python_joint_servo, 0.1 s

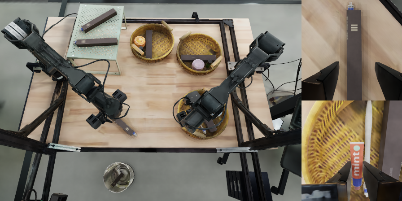R joints 44 110 79 -64 3 111, -226 -211 69, 9 1 -100, 39 -92 3, 14. L joints -36 101 65 -34 2 5, -235 150 76, -24 -28 -93, -75 66 0, 45. Camera -438 -11 854, 34 0 -94, 0 -100 0
right.servo_j([0.772, 1.917, 1.387, -1.108, 0.058, 1.935])
right.gripper.move(0.014)
left.servo_j([-0.632, 1.760, 1.139, -0.585, 0.040, 0.082])
left.gripper.move(0.045)

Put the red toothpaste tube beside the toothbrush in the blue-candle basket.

right.servo_j([0.770, 1.933, 1.363, -1.071, 0.054, 1.929])
right.gripper.move(0.009)
left.servo_j([-0.631, 1.796, 1.119, -0.530, 0.039, 0.081])
left.gripper.move(0.044)
